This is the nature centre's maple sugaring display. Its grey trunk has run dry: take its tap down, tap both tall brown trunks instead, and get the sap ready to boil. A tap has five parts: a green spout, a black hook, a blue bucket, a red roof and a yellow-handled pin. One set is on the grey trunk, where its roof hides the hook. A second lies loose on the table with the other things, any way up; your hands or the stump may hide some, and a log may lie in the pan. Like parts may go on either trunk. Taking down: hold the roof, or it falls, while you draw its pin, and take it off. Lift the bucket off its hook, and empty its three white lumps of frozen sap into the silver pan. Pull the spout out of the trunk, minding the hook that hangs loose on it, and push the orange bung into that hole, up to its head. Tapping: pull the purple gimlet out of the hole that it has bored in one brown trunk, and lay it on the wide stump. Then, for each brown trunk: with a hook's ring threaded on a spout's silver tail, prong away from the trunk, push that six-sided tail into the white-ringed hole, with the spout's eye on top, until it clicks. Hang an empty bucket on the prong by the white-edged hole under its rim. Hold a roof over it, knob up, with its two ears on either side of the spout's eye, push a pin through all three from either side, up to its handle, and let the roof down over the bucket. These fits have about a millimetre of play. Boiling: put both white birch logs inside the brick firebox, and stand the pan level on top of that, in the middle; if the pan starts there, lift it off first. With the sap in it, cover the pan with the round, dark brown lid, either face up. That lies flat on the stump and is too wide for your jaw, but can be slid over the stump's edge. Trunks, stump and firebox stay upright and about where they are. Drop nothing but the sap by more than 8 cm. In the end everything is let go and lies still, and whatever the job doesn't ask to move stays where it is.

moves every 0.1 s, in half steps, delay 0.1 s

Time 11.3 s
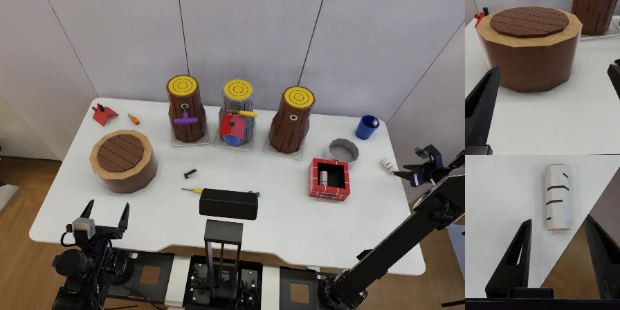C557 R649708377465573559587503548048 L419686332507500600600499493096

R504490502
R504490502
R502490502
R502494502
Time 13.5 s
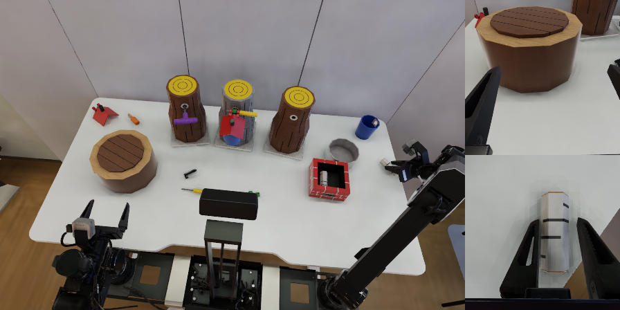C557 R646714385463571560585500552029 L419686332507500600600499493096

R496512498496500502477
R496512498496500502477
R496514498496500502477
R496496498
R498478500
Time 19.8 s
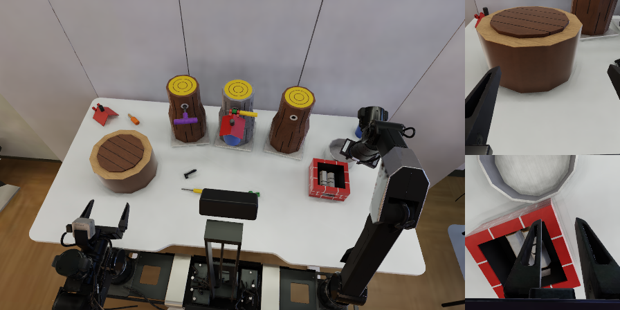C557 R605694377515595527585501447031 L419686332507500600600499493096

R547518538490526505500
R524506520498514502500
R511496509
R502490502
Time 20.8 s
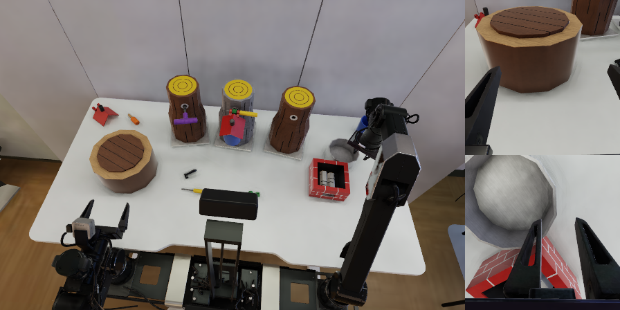C557 R612698383516597518576500435031 L419686332507500600600499493096

hold
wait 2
R502512504500494500500
R505524508502490500500
R507540507500490500500
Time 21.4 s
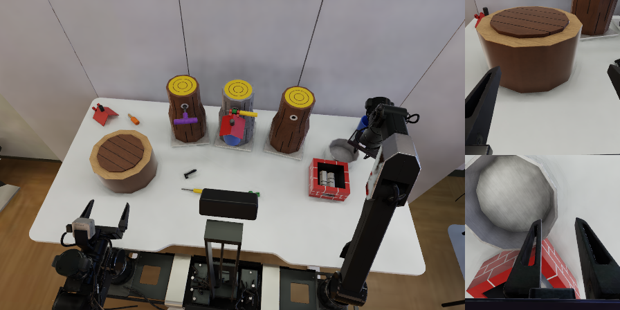C557 R613698384517597520577500436031 L419686332507500600600499493096

R506550503496490502500
R504546504496492502500
R504542502
R502538500
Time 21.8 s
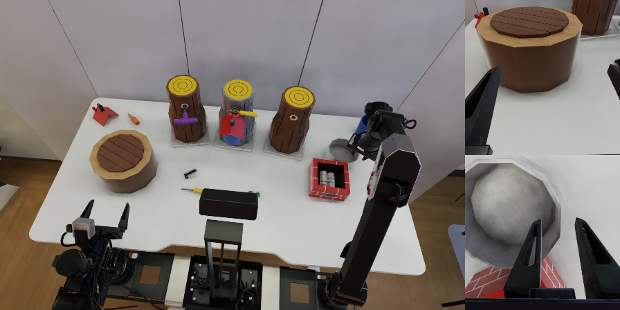C557 R614704386516596522581500441031 L419686332507500600600499493096

R502536500
R500526498496500502469
R500518496496500502469
R500510496498498502484
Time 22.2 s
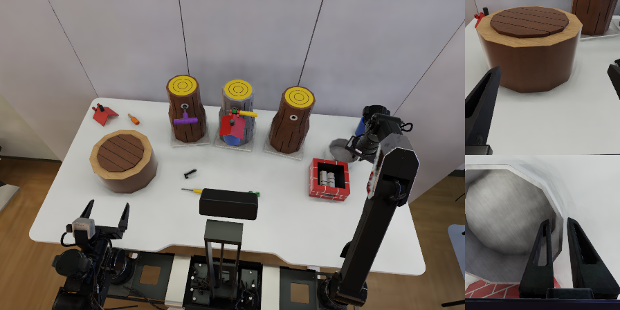C557 R615708387515596521581500441010 L419686332507500600600499493096

R498510496
R498510496
R500510496
R498492496
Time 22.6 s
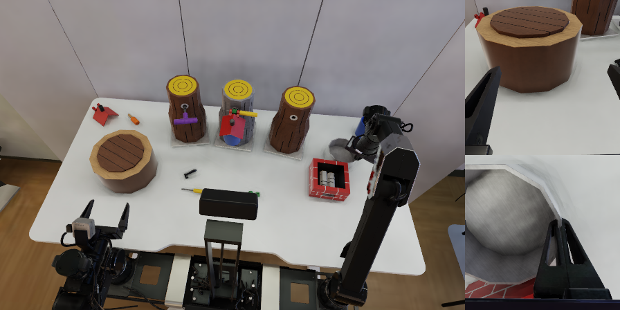C557 R615708387515596522581500441003 L419686332507500600600499493096

R498476496
R500464498
R500454506
R500462506
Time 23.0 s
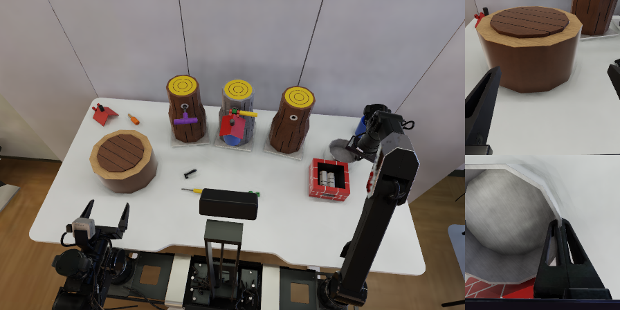C557 R614706386514597518581499441003 L419686332507500600600499493096

R500476506
R500486506
R500488506
R500488506
R500488506
R500488504
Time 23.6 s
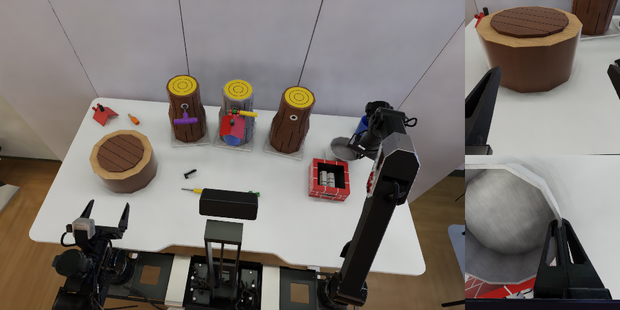C557 R614703386514597518581500441003 L419686332507500600600499493096

R500490502
R500492502
R500494502
hold
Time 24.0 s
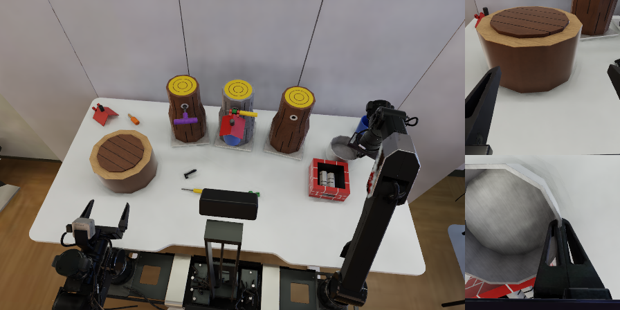C557 R614702386514597519581500441003 L419686332507500600600499493096

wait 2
R491486507502500498498
R481474512503500494498
R463450519507494491498
R452432522509488491498
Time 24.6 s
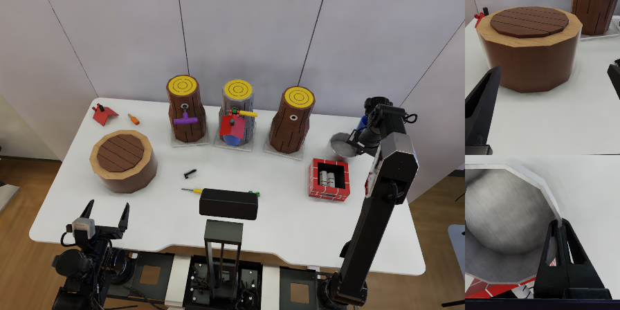C557 R612698387516596521581499442003 L419686332507500600600499493096

R450416500508464501498
R452412476505446512498
R461426443499442514498
R468438430499442514498
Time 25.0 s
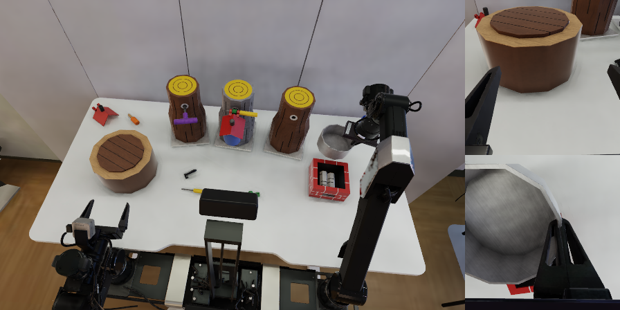C557 R601683385505596528595504469003 L419686332507500600600499493096

R486490423496470502498
R499518444496496494498
R502556432491502489498
R501570436489504491498
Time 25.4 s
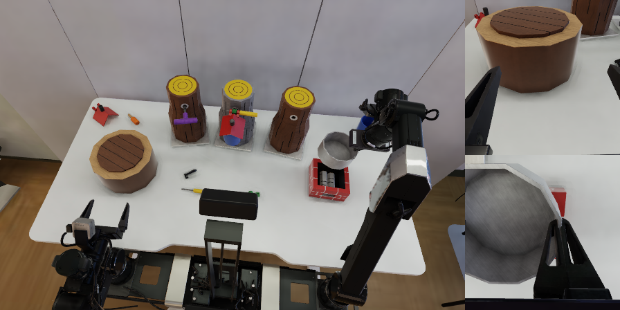C557 R599678374499595530599505488003 L419686332507500600600499493096

R499574444491506493498
R497562468494504497498
R497548484
R498528494
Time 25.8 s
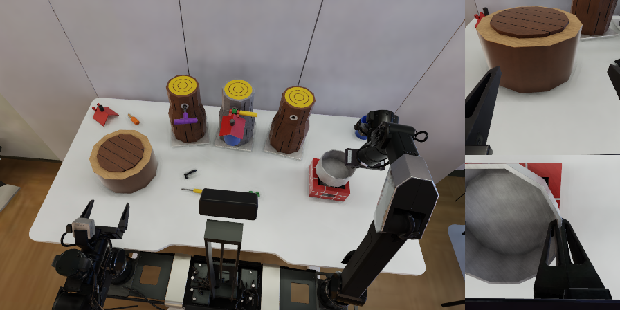C557 R599689366504596527599500486003 L419686332507500600600499493096

R500514494
R500508496
R500508496
R500508496
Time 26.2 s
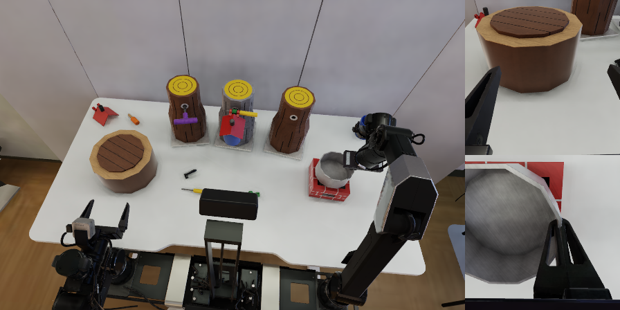C557 R599691366504596527599500486003 L419686332507500600600499493096

R500508496
R500506498
hold
hold
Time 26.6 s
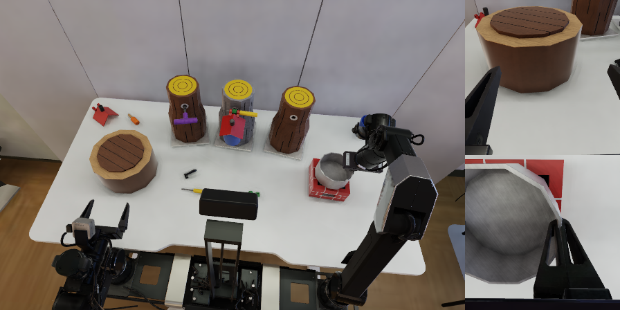C557 R599692366504596526599500485003 L419686332507500600600499493096

hold
R500502500500500500514
R500502500500500500514
R500500498498500500510
hold
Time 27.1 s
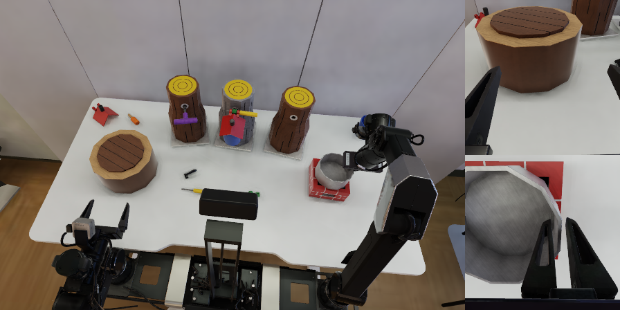C557 R599692366504596526599499485015 L419686332507500600600499493096

hold
hold
hold
R500484496
R501466490
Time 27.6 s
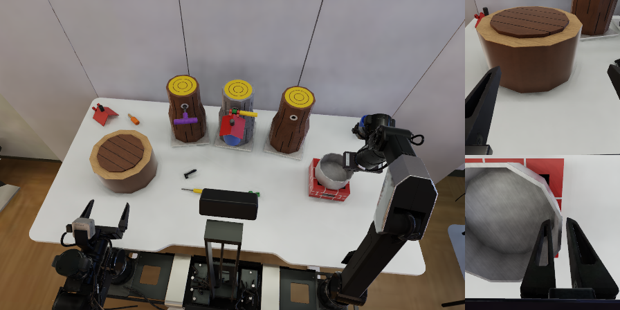C557 R599692365504597525599500485015 L419686332507500600600499493096

R495438488504496500500
R489420485504492502500
R453442494508466505500
R422478504513442509500
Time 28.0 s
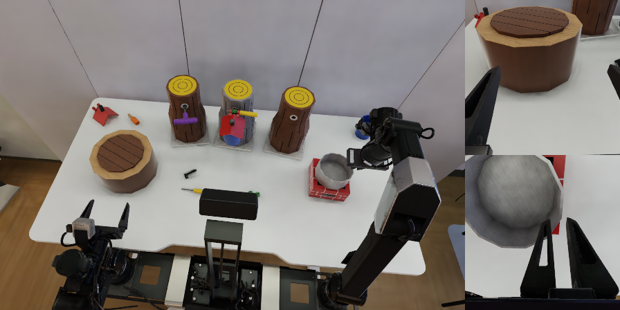C557 R596682362501597525600501492015 L419686332507500600600499493096

R405502498511432511507
R405512490511434511507
R406510484513434513508
R408508477513432513505
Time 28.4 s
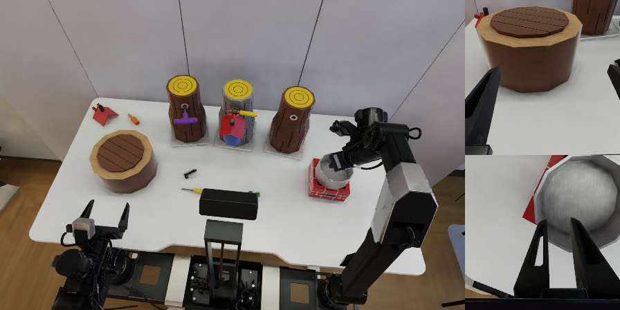C557 R578681362480593530592508539022 L419686332507500600600499493096

R410520481511434511511
R411532487511434509509
R407552494509432509506
R407566498507432509500
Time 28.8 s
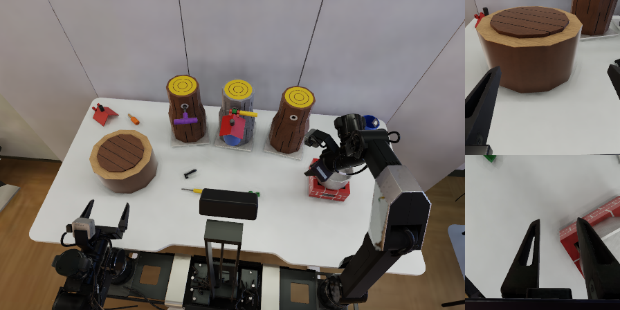C557 R559684360459588524562507578034 L419686332507500600600499493096

R407576494505432510500
R407576486507434509500
R414570477507438511500
R421564470507442511500
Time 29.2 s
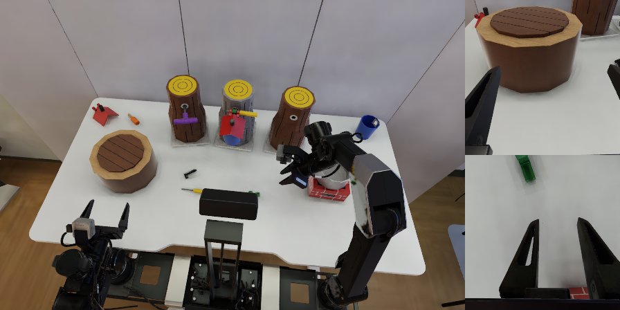C557 R541697358445583507517503598035 L419686332507500600600499493096

R444548477505460508500
R460536481502474506500
R481518490500486504500
R496508494
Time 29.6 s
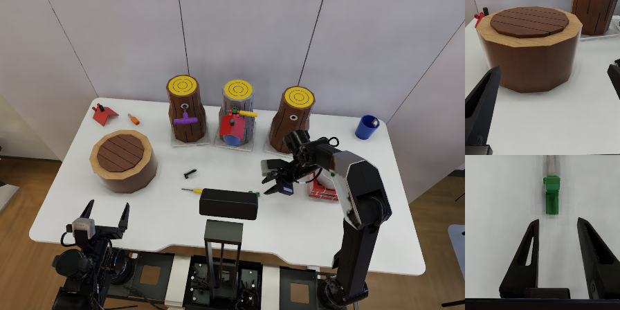C557 R530704354440580495491499600035 L419686332507500600600499493096

R502504498
hold
hold
R494514500498502498500
R488524499
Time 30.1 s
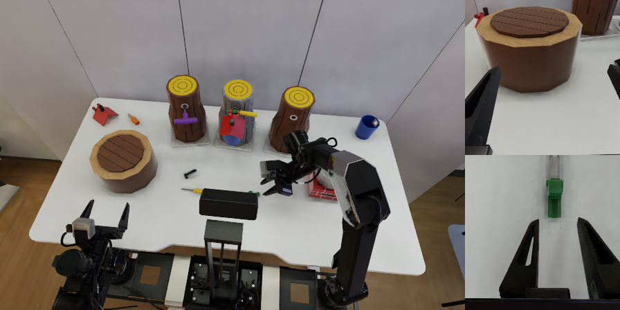C557 R530705354440579494490499599035 L419686332507500600600499493096

R482536495494500498500
R479540494492500497500
R479536494
R481528494
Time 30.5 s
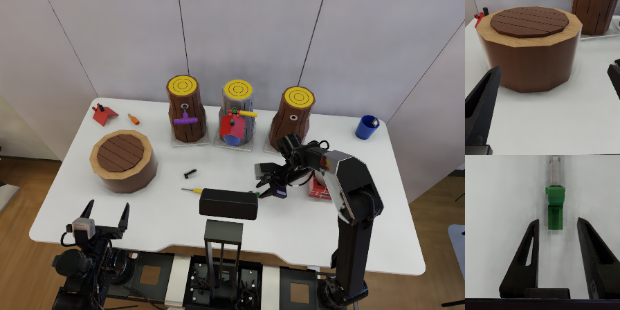C557 R526711354440580492491503600035 L419686332507500600600499493096

R486524495
R488522497
R494516497500500498465
R498508498500500500465
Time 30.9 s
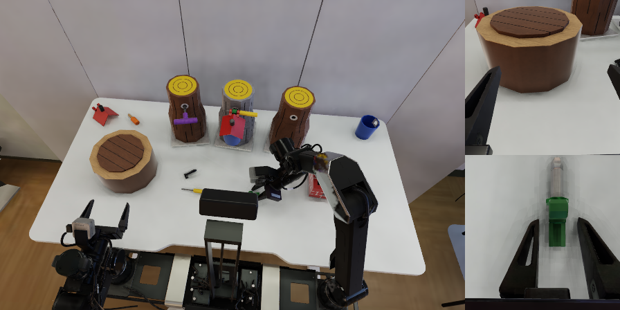C557 R523715353440580492490503599028 L419686332507500600600499493096

R502504498500500500479
R502502498500500500487
R502502498498500500487
R502502498498502498487
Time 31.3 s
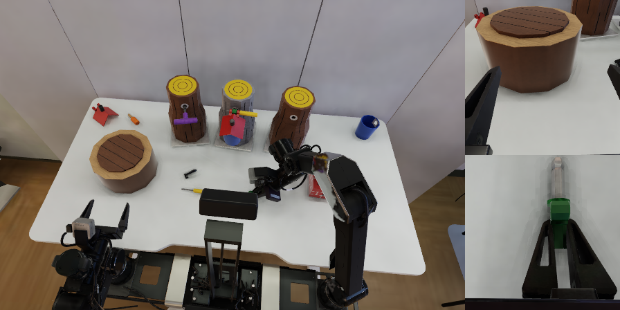C557 R523715353440580492490502599013 L419686332507500600600499493096

R502488500500500500490
R502470502
R500454504
R497438510506502502490
